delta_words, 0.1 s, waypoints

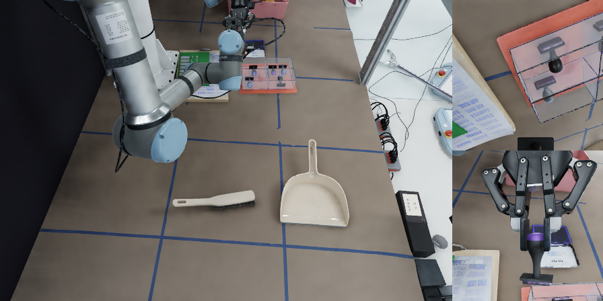R 62 833 1084, 15 67 73, 99 -13 -8, 29. L 66 826 1170, 2 67 -74, 94 -26 -22, 23. Camera 1000, 1 82 57, 100 -1 0

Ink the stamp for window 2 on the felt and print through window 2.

R up 1 tipaway 0 close 2 L right 20 down 9 away 38 tipaway 8 ccw 4 tipleft 3 close 22
